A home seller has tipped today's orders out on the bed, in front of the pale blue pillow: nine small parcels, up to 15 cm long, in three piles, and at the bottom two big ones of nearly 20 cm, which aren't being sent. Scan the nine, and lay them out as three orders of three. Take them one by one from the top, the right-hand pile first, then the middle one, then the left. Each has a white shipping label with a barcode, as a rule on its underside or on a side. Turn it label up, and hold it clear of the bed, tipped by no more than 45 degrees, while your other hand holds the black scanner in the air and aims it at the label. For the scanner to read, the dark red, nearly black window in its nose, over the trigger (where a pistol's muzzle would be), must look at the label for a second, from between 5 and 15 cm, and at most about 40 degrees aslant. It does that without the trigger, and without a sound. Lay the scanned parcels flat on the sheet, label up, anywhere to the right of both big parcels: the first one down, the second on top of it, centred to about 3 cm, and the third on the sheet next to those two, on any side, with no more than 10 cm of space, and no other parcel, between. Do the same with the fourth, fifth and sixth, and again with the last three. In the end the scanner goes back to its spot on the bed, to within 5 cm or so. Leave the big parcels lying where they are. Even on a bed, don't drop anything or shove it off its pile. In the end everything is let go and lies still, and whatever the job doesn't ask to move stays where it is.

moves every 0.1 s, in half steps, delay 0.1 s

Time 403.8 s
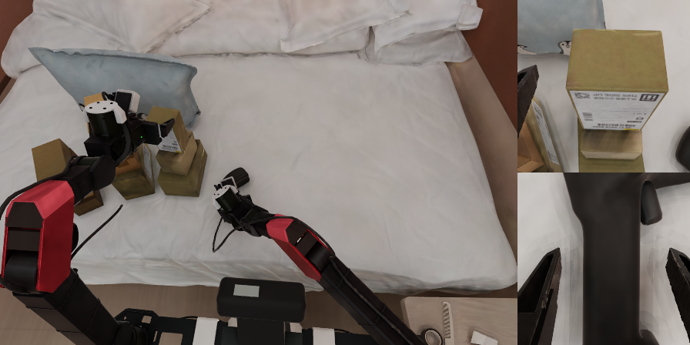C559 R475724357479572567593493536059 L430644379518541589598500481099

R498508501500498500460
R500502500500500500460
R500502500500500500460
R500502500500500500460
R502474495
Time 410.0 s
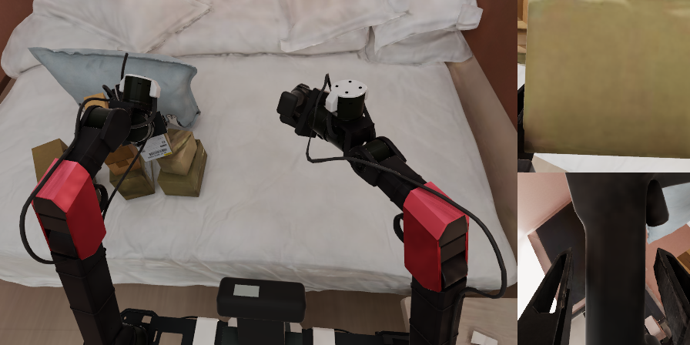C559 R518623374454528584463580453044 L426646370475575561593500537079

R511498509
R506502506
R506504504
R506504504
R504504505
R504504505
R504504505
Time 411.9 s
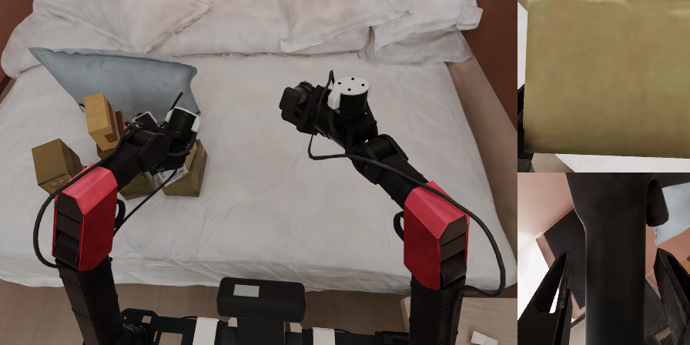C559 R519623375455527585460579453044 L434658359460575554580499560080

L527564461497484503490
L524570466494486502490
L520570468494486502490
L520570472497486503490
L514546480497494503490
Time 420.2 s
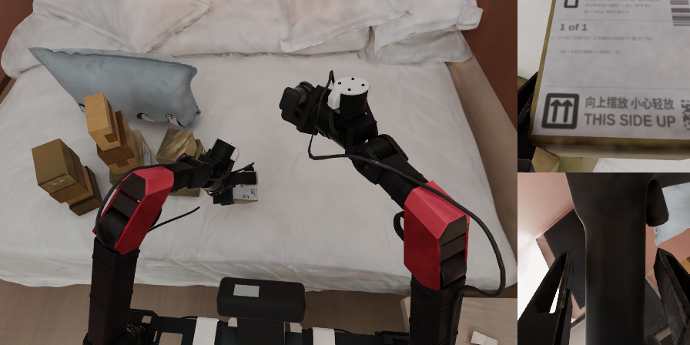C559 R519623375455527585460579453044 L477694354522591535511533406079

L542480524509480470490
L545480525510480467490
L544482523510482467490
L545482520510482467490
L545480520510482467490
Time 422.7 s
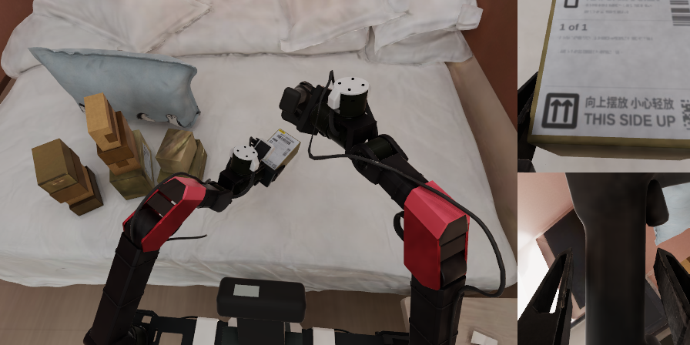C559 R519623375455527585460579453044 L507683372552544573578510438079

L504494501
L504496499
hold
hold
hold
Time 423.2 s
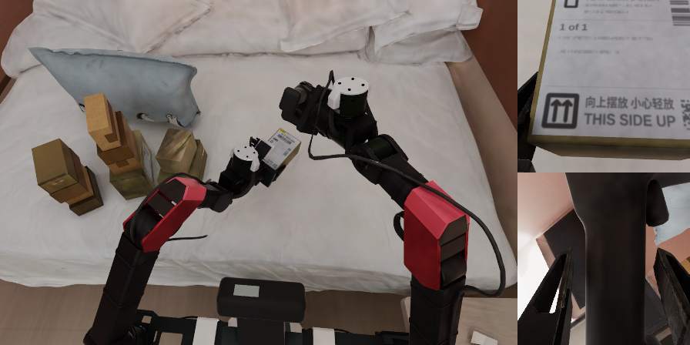C559 R519623375455527585460579453044 L507682372553543573578510438079

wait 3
L524510485498506501490
L548522468498512501490
L564530459497516499490
L541524473497510499490
L538520476497510499490
L549520470499512498490
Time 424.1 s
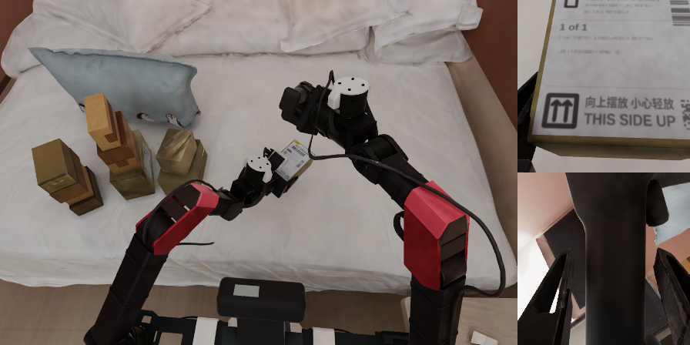C559 R519623375455527585460579453044 L517687365558545568573509432079

L558524465499514498490
L543520472497512499490
L541522473497512499490
L549522470499512498490
L558526465499514498490
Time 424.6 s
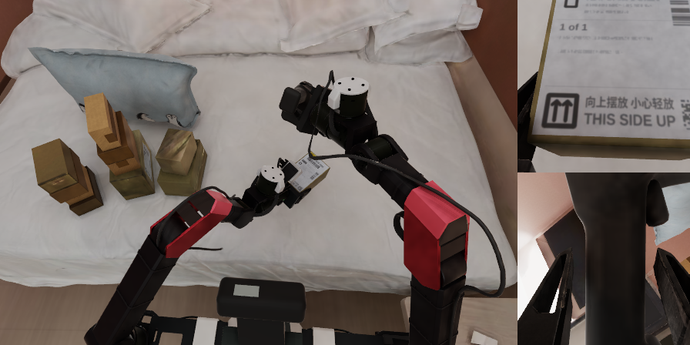C559 R519623375455527585460579453044 L528692359565544562566507425079

L543520470497510499490
L541520473497510499490
L551520470499512498490
L560526465499516498490
L541522471498512501490
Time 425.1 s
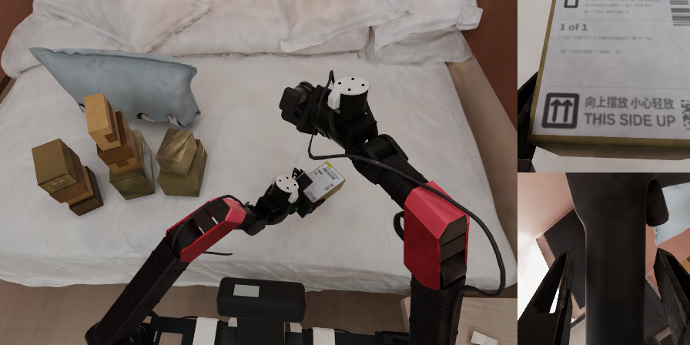C559 R519623375455527585460579453044 L539697352571544555559505419079

L539522472498510501490
L549522470497512499490
L560526465497516499490
L540522474498510501490
L541522471498510501490
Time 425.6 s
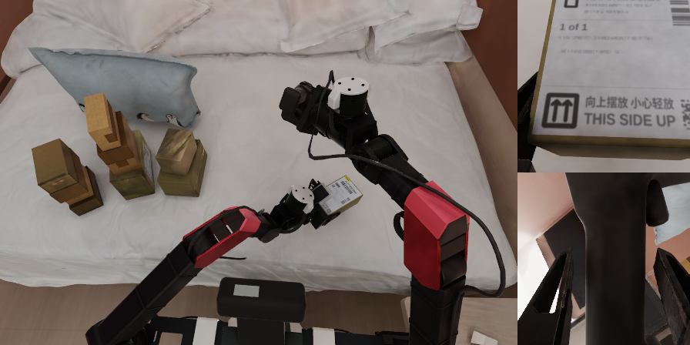C559 R519623375455527585460579453044 L551702344577544546550503414079

L550522468497512499490
L559524463499516496490
L539518472499512498490
L539526472498510501490
L549528470498512501490
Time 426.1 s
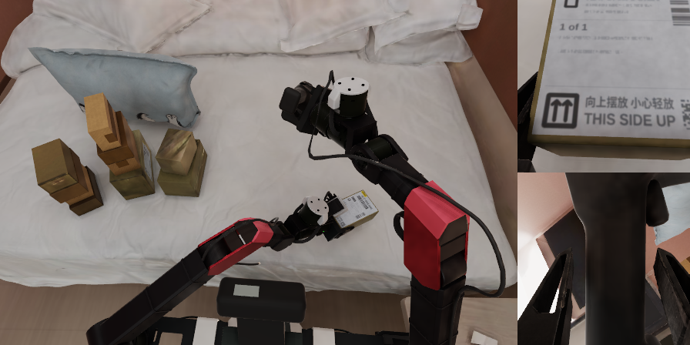C559 R519623375455527585460579453044 L561707337581544539542501409079

L560524465499514498490
L553542469499512498490
L545560478497510499490
L523548492
L508540499
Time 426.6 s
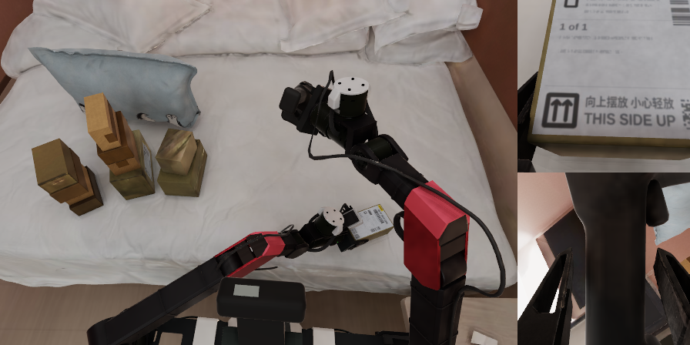C559 R519623375455527585460579453044 L573715330585543530534500406079

L506532506
L505516507502500499517
L499508504502500499517
L497504503500500500514
hold
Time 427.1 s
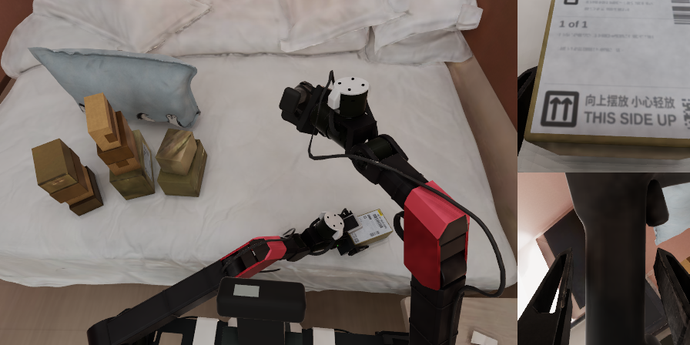C559 R519623375455527585460579453044 L575722329585543530533499406094

L497506503
L497504503
L497504503
L484460497
L474416492
L460390501503494497500
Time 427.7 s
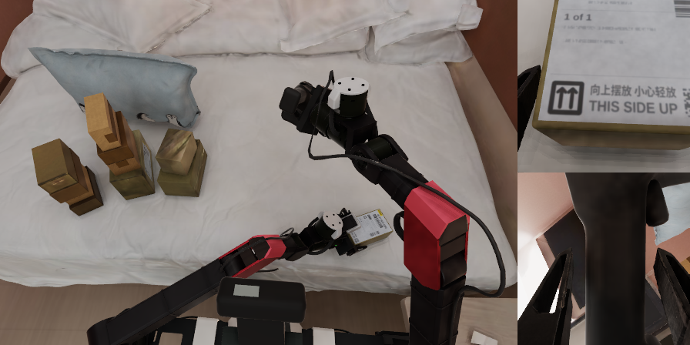C559 R519623375455527585460579453044 L572720329584545529533499406095

L447394512504488494500
L431442520504482499506
L424480524501478502505
L426494524501478502500
L428488525502478499500
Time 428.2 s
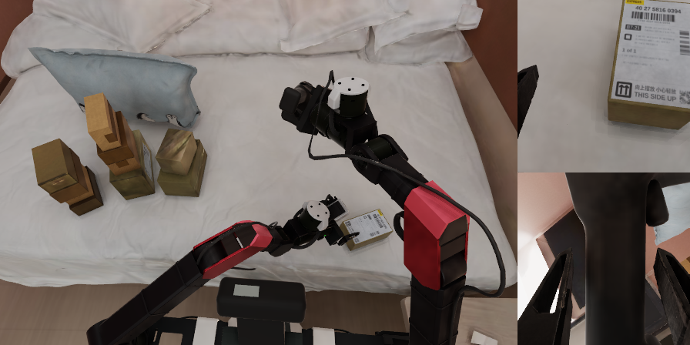C559 R519623375455527585460579453044 L559702333581541541545501411099

L429480527504478499500
L429478527504478499500
L455486516501486497500
L455488516501486497500
L442484522504480499500
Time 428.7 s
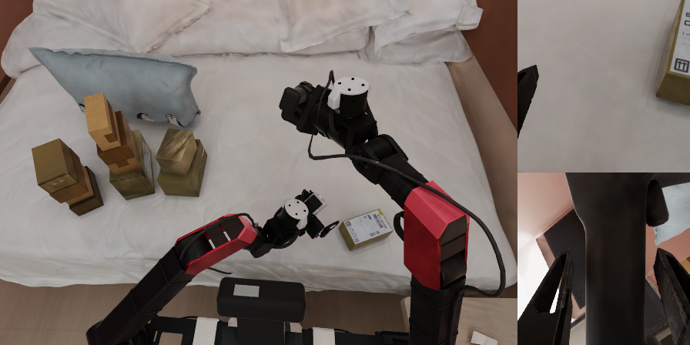C559 R519623375455527585460579453044 L544697339574539555559503419099

L429484527504476499500
L453484518501486497500
L455486516501486497500
L441484520503482497500
L429480527504478499500
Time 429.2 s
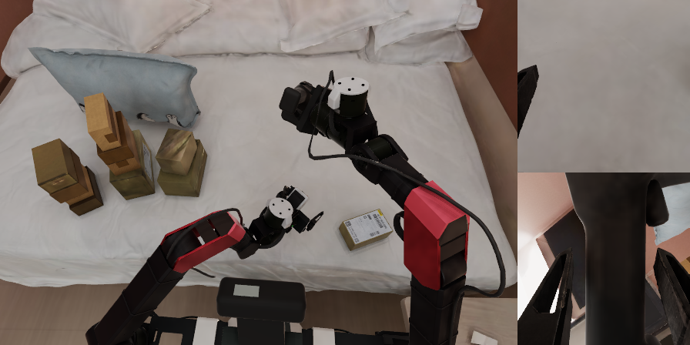C559 R519623375455527585460579453044 L531694343565536567570504429099

L452486519502484499500
L455486518503486497500
L444484522503482497500
L430484524504478499500
L452484519504484499500
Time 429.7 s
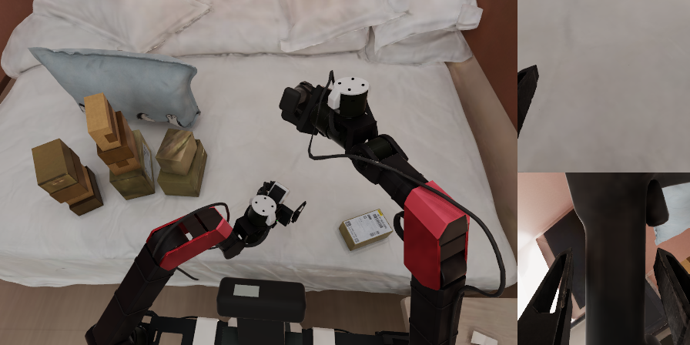C559 R519623375455527585460579453044 L517691349554534577581505441099

L455484516501486497500
L441482520503482497500
L430478524503478497500
L452486521503484497500
L455486518504486499500
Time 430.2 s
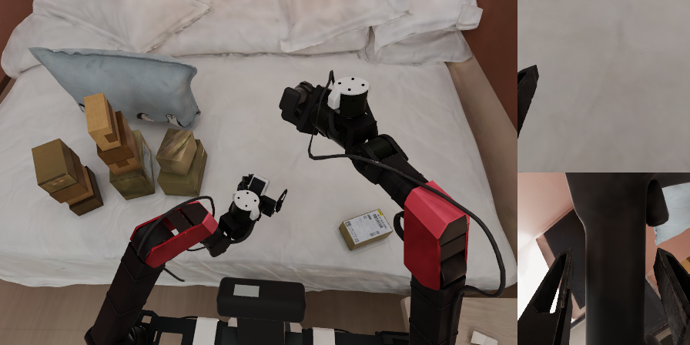C559 R519623375455527585460579453044 L503686355542531585589505454099

L441484520504480499500
L430482524503478497500
L452482519503484497500
L453486516502484499500
L441484520503482497500
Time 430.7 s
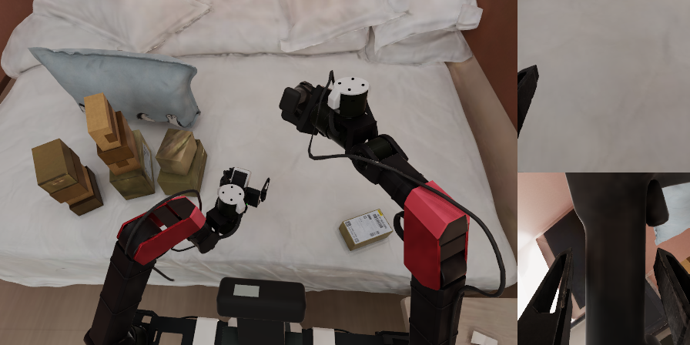C559 R519623375455527585460579453044 L491683359530528591594505467099

L433480525503480497500
L450486520504484499500
L453484516504484499500
L443484520503482497500
L432480524503478497500
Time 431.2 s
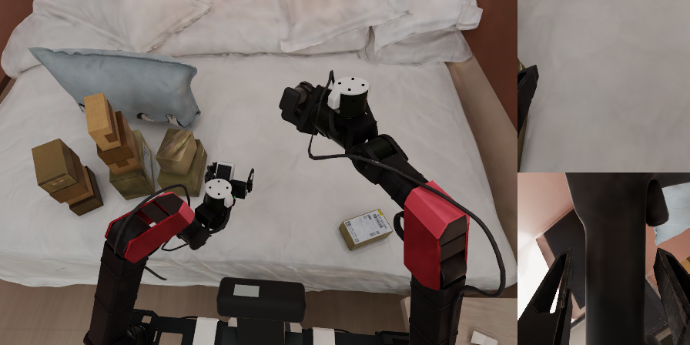C559 R519623375455527585460579453044 L478679364517525595598504481099

L451484517503484497500
L455486516503486497500
L441486520504480499500
L435480525504478499500
L452484519503484497500
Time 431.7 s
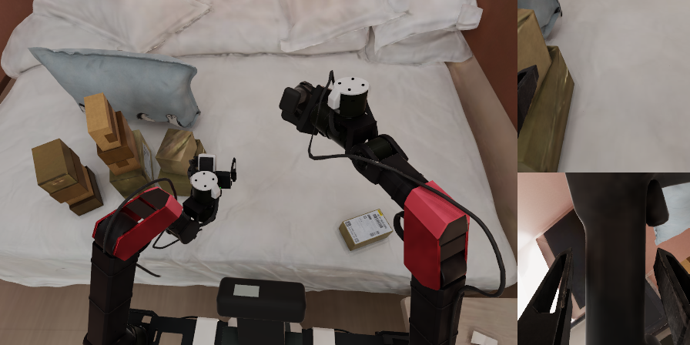C559 R519623375455527585460579453044 L464676369502523597600503497099

L463486515503488497500
L467488514502488499500
L467486514502488499500
L472488512503492497500
L478490510503494497500
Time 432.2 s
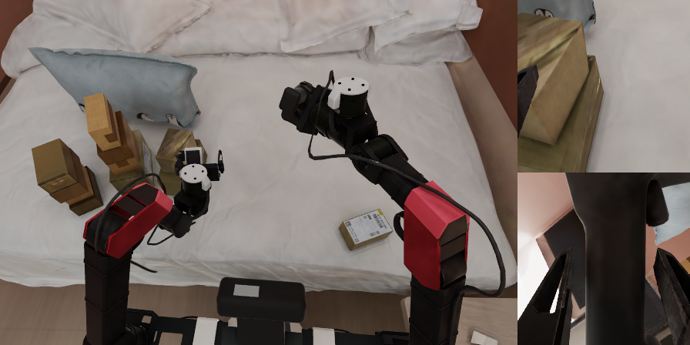C559 R519623375455527585460579453044 L455673372492522597600502508099

L482492508502494499500
L486490507502494499500
L486490507502494499500
L484492508501494497500
L484494508501494497500
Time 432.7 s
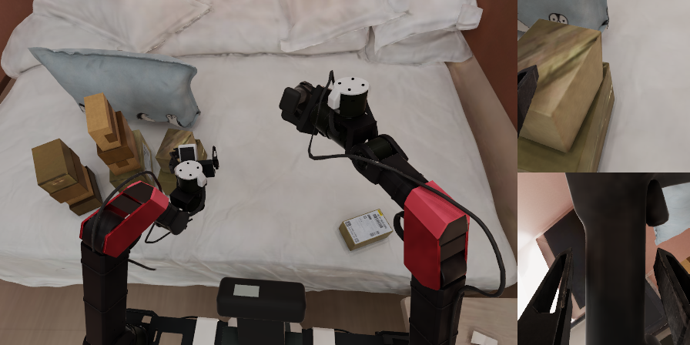C559 R519623375455527585460579453044 L451672374488521597599502512099

L491494503
L496496501
L501496502
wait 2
L474508509499512498500
L448518516496526499500
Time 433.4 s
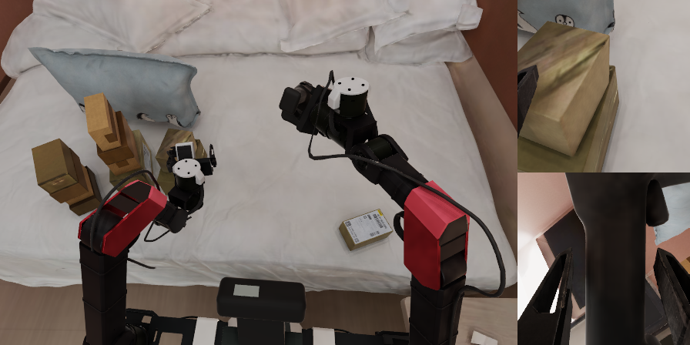C559 R519623375455527585460579453044 L449672375486520597599501514099

L431522515494520502500
L431524515494518502500
L436526518496526501500
L441524514496520501500
L444540515494510502500
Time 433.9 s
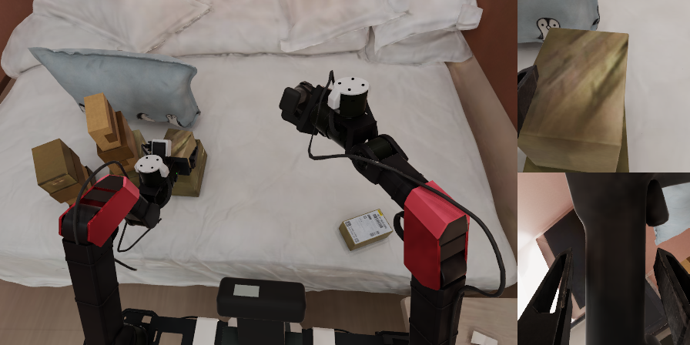C559 R519623375455527585460579453044 L436676380511523597599499489099

L462550519496514501500
L480568522496510501500
L487574524
L500562519
L505550515
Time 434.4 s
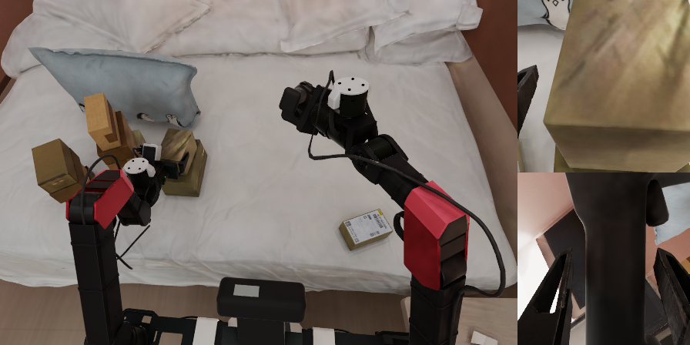C559 R519623375455527585460579453044 L429690384517527595598499482099

L505524509503500501460
L506506504503500501460
L505498502502502499460
L504498501502502499460
L503498501501500502460
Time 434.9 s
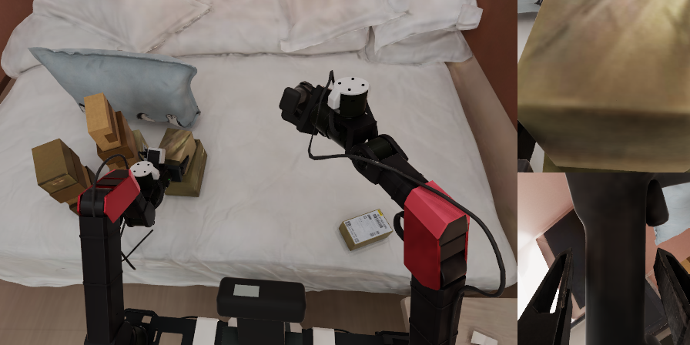C559 R519623375455527585460579453044 L429695385517527595598499482081

L503496501503500501460
L503478497500500500490
L501458496497500499490
L497448480487492494490
L493452467477484489490
